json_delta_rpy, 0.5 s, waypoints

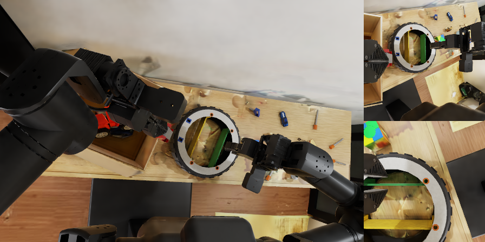R 278 -216 147, 0 0 -100, 33 94 0, 22. L 314 113 419, -20 -54 -82, -94 34 0, 0. Camera 277 230 1019, 9 -27 -96, 8 -96 28

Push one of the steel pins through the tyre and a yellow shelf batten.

{"right": {"position": {"x": -112.7, "y": -164.4, "z": -20.0}, "rotation": {"roll": -6.5, "pitch": -14.2, "yaw": -4.9}, "grip": 0.38}, "left": {"position": {"x": 0.2, "y": -0.2, "z": 0.1}}}
